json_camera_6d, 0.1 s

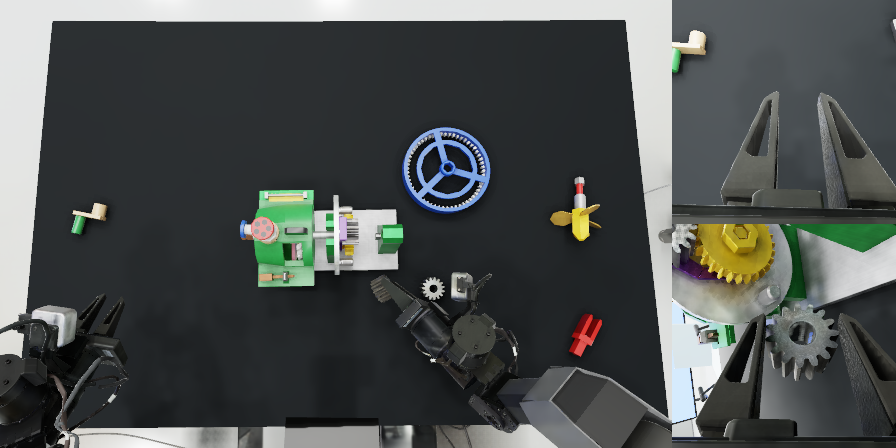R 94 104 756, -58 -62 53, 50 25 83, 42. L -335 118 654, 13 -69 72, 99 15 -3, 21. Camera 853, 0 -14 -99
{"right": {"position": [0.094, 0.104, 0.756], "rotation": [0.642, -0.748, -0.167, 0.503, 0.246, 0.828], "gripper": 0.042}, "left": {"position": [-0.335, 0.118, 0.654], "rotation": [0.090, -0.710, -0.698, 0.988, 0.152, -0.028], "gripper": 0.021}}

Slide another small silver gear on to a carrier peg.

{"right": {"position": [0.090, 0.091, 0.751], "rotation": [0.736, -0.674, -0.069, 0.421, 0.375, 0.826], "gripper": 0.000}, "left": {"position": [-0.335, 0.118, 0.654], "rotation": [0.089, -0.710, -0.699, 0.988, 0.153, -0.029], "gripper": 0.021}}
